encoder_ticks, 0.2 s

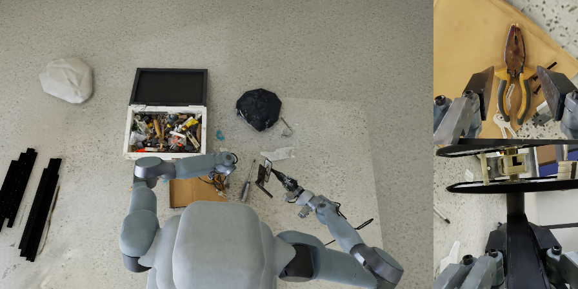R joints -81 25 -5 81 -53 28 41, 345 -288 223, 66 70 -27, 31 8 95, 22. L joints 17 -75 64 -73 -143 -23 -76, 344 37 65, -4 19 -98, 69 -71 -16, 43. Camera 60 12 1502, 31 1 -95, 6 -100 1
1131,2331,1989,2968,1447,2363,2519,22,2238,1192,2771,1215,416,1783,1188,43

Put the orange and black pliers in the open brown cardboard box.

1131,2331,1989,2968,1447,2363,2520,0,2227,1186,2801,1229,392,1786,1214,42
